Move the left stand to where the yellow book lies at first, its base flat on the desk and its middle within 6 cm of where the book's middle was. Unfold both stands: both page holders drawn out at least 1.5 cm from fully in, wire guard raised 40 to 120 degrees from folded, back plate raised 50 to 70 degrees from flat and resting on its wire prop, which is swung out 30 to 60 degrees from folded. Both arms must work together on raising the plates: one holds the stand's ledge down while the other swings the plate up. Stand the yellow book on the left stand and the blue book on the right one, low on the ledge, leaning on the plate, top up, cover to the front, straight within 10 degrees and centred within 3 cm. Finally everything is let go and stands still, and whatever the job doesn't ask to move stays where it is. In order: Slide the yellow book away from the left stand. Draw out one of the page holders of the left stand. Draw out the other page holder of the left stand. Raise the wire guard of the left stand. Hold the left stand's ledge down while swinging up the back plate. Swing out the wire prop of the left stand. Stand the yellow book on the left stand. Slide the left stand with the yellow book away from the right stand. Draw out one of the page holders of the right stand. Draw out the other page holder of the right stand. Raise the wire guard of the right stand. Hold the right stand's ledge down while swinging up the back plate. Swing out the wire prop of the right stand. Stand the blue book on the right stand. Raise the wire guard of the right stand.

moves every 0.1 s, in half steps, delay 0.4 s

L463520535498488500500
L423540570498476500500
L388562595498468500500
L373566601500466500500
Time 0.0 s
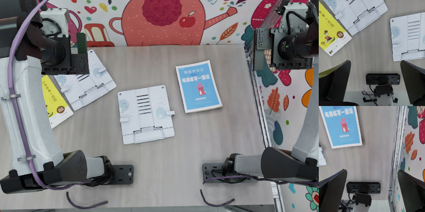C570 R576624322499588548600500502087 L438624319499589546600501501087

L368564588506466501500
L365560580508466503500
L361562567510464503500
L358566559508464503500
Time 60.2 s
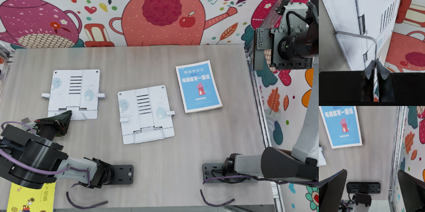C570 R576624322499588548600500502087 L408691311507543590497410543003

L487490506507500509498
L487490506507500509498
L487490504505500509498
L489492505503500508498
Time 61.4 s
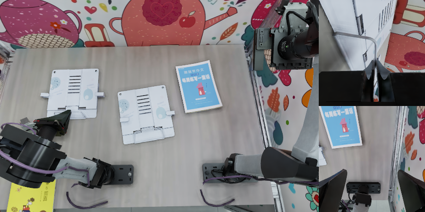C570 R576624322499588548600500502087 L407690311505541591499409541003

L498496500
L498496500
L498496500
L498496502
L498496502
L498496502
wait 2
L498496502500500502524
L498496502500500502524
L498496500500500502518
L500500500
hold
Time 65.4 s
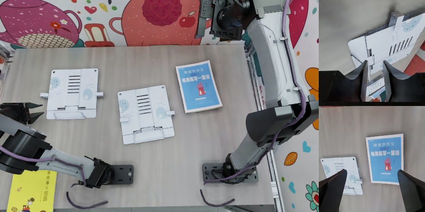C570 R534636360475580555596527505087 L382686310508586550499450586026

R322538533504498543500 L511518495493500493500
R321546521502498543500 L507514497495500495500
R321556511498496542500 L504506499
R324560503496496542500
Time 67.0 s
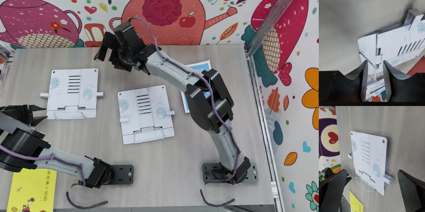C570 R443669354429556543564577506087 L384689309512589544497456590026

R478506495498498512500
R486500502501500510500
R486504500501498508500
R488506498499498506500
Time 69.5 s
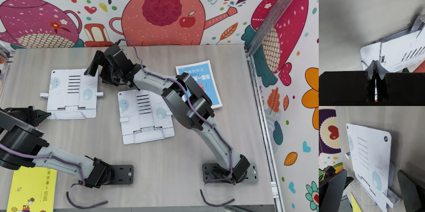C570 R430689349422550538556583504087 L385696309512589545497455589000

R495492503 L503534490
R495494503 L501528492
R495494503 L499522494
R495494503 L499520494
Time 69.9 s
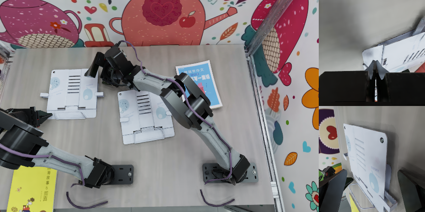C570 R430690349422550538556583505087 L385698309512589544497456590000

R495494503 L499520494
R495492503 L499520492
R497492504 L501518494
R497492506 L503514494
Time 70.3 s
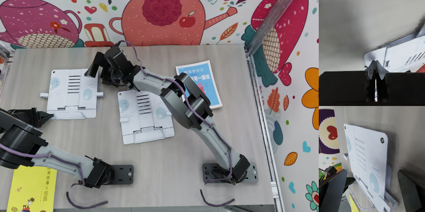C570 R430690349422550538556583505087 L386699309512589545497455589000

R497492506 L503514494
R497492506 L503514494
R499496504 L503514494
L503514494
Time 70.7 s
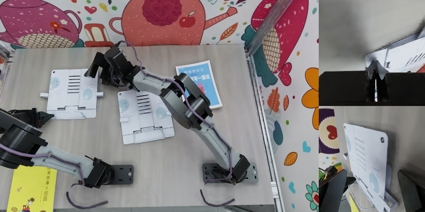C570 R430690349422550538555583505087 L386700309512589545497455589000

L503512494
L503514494
L503514494
L501512494
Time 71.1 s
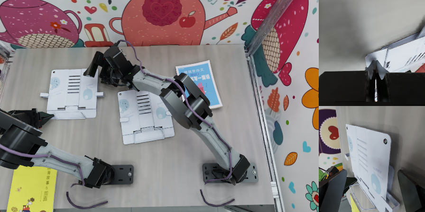C570 R429689350422549538555583505087 L386700309512588546497454589000

L501514492
R493500503 L501514492
R485500508 L503514492
R479502509 L503514494
R479508507 L503514494
R481518503495500493500 L501514492
R480516501493500493500 L501512492
R480512501495500495500 L501514492
R480510501495500495500 L503512494
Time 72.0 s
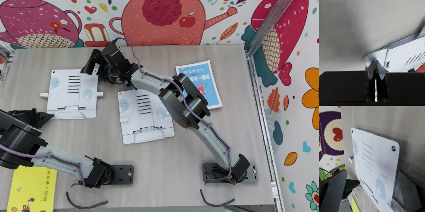C570 R425688352420546539553585507087 L386700309512588546497454589000

R486506498495500495500 L503512494
R491504495 L503512494
R498486486505494505500 L503512492
R499470480516490516500 L501512492
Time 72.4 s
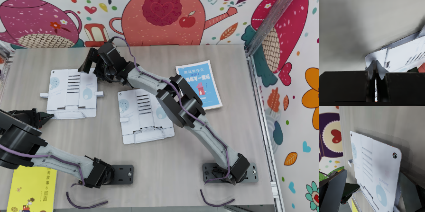C570 R422689355421547539554584507087 L386700309512588546497454589000

R500452474525482526500 L501512492
R503432466528474528500 L503512494
R501424464529472526500 L503512494
R503418468529472524500 L503512494
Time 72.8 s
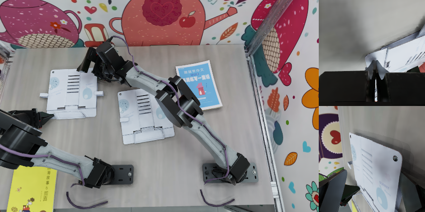C570 R421690355420546539552585508087 L386700309512588547497454588000

R503410468529470524500 L503512492
R501402466529470526500 L503512492
R501394462529468526500 L501512492
R502388460531470525500 L503512492
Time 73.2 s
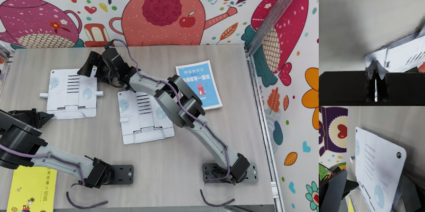C570 R421690352414534537543588520087 L386700309512588547497454588000

R500382458533468525500 L503512494
R500376456535468527500 L503512494
R500366445543464526500 L503512492
R499358435549460523500 L503512492
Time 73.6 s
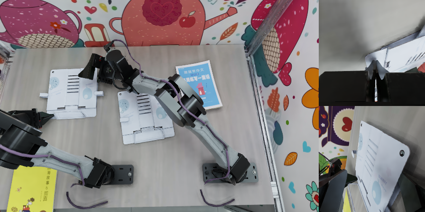C570 R422689350409528531537588529087 L386700309512588547496453588000

R498362443543466522500 L503512492
R497362435547464523500 L503512492
R498366425551460523500 L503512492
R499376423552462519500 L503512492
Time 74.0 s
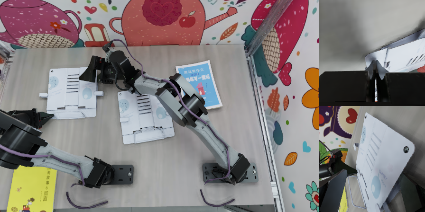C570 R423686346406523524531585542087 L386700309512588547496453588000

R497384423550466517500 L503512492
R497392423546470515500 L503512492
R495398423544470514500 L503512492
R496400413551472513500 L503512492
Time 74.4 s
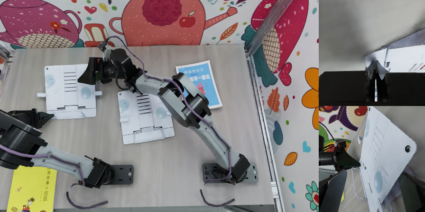C570 R424679342403517517523578557087 L386700309512588547496453588000

R496402400559474512500 L503512492
R495406394563476511500 L503512492
R492412398561478511500 L503512492
R493422422549482511500 L503512492
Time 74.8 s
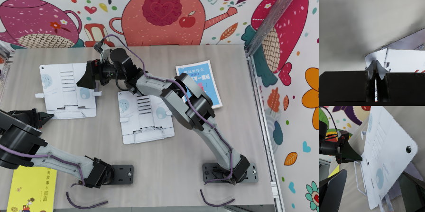C570 R425675337402515512519568571087 L386700309512588547496453588000

R499434437543488512500 L503512492
R505440450541492510500 L503512492
R508444457537494509500 L503512492
R508444461533494509500 L503512492
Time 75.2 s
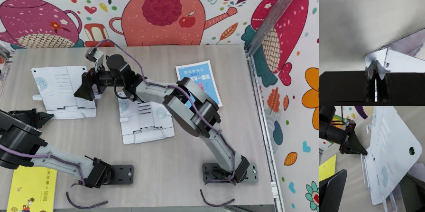C570 R423670325401513506512550586088 L386700309512588547496453588000

R507446465531496508500 L503512492
R507448467529496508500 L503512492
R507448467529496510500 L503512492
R509448467527498510500 L503512492
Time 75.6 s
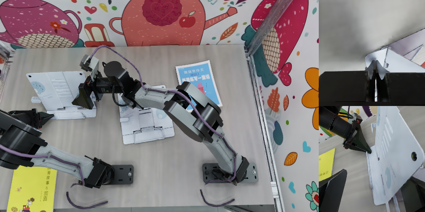C570 R423669320401512504509538592088 L386700309512588547496453588000

R508448471525498510500 L503512492
R509448477519498509500 L503512492
R508448485515498508500 L503512492
R510448489511498508500 L503512492
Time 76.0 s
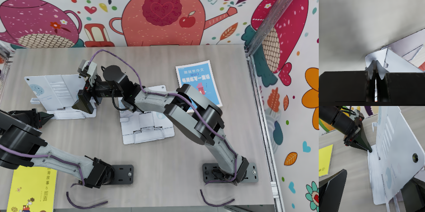C570 R423669317401512504507529595088 L386700309512588547496453588000

R510448489511500510500 L503512492
R510448489511500510500 L503512492
R507450491509500509500 L503512492
R503458494507500507500 L503512492
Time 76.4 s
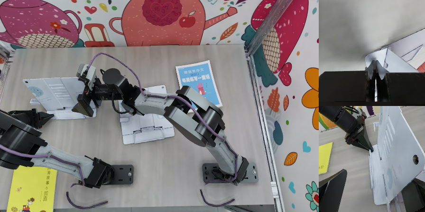C570 R423669315401512503506526596088 L386700309512588547496453588000

R500472498505500505500 L503512492
R500494498 L503512492
R500508500 L503512492
R502512500 L503512492
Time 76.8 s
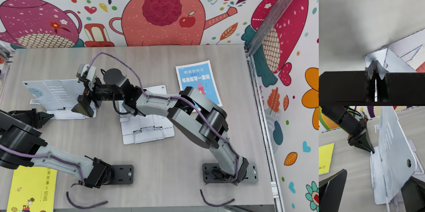C570 R424663314400509504505522597088 L386700309512587547496453588000

R502512500 L503512492
R502512500 L503512492
R502512500 L503512492
R500510500 L503512492
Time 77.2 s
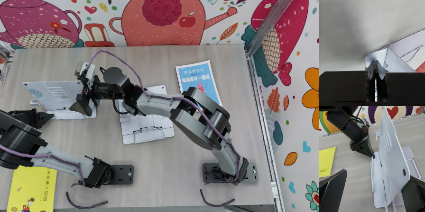C570 R424661313400507504505521598088 L386700309512587547496453588000

R500510500 L503512492
R500508500 L503512492
R500508500 L503512492
R505512507504496501460 L503512492
R508514513510494503460 L503512492
R510514518516492504460 L503512492
R508514513514492504460 L503512492
R510520518514492504460 L503512492
R511526520514490504477 L503512492
R512530516512488504493 L501512492
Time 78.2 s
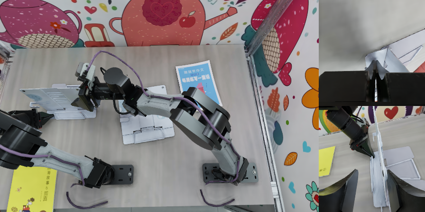C570 R424660313400506502503517598042 L386700309512587547496453588000

R508532503506484503500 L499512492
R506530501506486501500 L499512492494502501500
R504530499506486501500 L499512492494502501500
R504530499504488501498 L497512492494502501500
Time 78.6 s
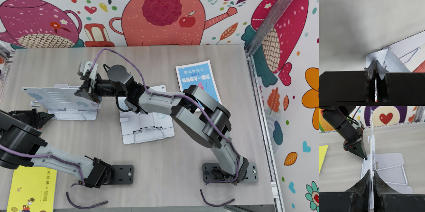C570 R426660317400503503503509600003 L386700309513587548496453588000

R504530499502488500498 L497512492494500501500
R504532499502490498498 L497512492494500501500
R504530499502490498498 L497510492494502501500
R504530501500492498498 L497512492494502501500
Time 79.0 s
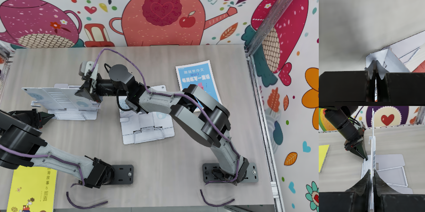C570 R426660317400502501501507600003 L386700310513587548496452588000

R504530501499494496498 L497512492494500501500
R504530503497498493497 L497510492494502501500
R504528503495500491497 L497512492493502503500
R502528502495500491497 L497512492493500503500
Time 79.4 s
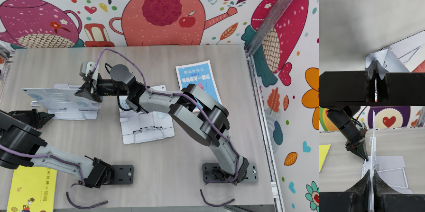C570 R426660317400499498498505600003 L386700310513587548496452588000

R502528502495500491497 L497510492493502503500
R502528502495500491497 L497510492493502503500
R502526502495500491497 L497510492493500503500
R502526502495502491497 L497510492493500503500
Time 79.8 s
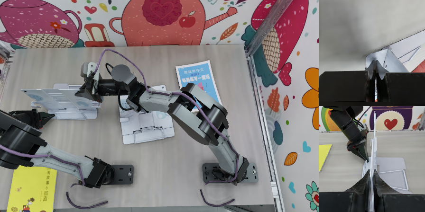C570 R426660317400498496496504600004 L386700310513587548496452588000

R502526502495502491497 L497512492493502503500
R502524502495502491497 L497512492493502503500
R502524502495502491497 L497512492493500503500
R502524502495502493497 L497510492493500503500
R502524500495502493497 L497510492493500503500
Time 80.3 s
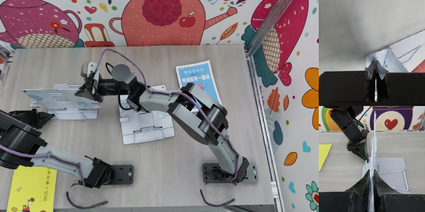C570 R426660317400498495495503600004 L386700310513587548496452588000

R502522500495502493497 L497512492493502503500
R502522500495502493497 L497512492493502503500
R502522500495502493497 L497512492493502503500
R502522502495502493497 L497512492493500503500
R502522502495502493497 L497512492493502503500
R502522500495502493497 L497510492493500503500
R502522500495502493497 L486480472493502503540
R502522500495502493497 L474450454493500503540
R502522502495502493497 L461444444487520508540
R502522500495502493497 L458446440482538514536
R502522500495502493497 L456442468485562518530
R502522502495504493497 L465450477485576518514
R502522502495504493497 L475456478482584516500
R502522502495504493497 L482460481480588515500
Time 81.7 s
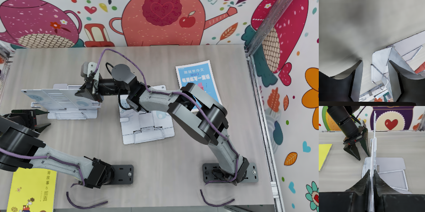C570 R426660317400498495495503600003 L380696303512590543502457590060

R502522502493504493497 L484456482480590515500
R502522502493504493497 L481454479482590516500
R502522502493504493497 L477454477482590516500
R502522502495504493497 L475456476480588515500
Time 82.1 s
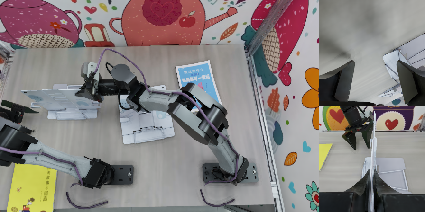C570 R426660317400498495494503600003 L370694302514594530539467586074

R502522502495504493497 L469454479479588517500
R502522502493504493497 L462454484479590517500
R502522502493504493497 L462454497479590517500
R502522502493504493497 L465454505479590517500
